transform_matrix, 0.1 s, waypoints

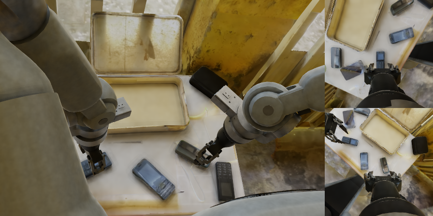R 313 -101 111, 11 9 -99, 63 -78 0, 80. L 330 200 48, -1 0 -100, -91 -41 1, 68. Camera 5 206 861, 50 -23 -83, -13 -97 19
right matrix: 0.770 0.628 0.112 0.313 0.621 -0.779 0.089 -0.101 0.143 0.002 -0.990 0.111; gripper: 0.080
left matrix: 0.406 -0.914 -0.010 0.330 -0.914 -0.406 0.002 0.200 -0.006 0.009 -1.000 0.048; gripper: 0.068

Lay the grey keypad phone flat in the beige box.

right matrix: 0.767 0.632 0.111 0.314 0.625 -0.775 0.089 -0.102 0.142 0.001 -0.990 0.111
left matrix: 0.406 -0.914 -0.005 0.331 -0.914 -0.406 0.000 0.200 -0.002 0.004 -1.000 0.036; gripper: 0.070
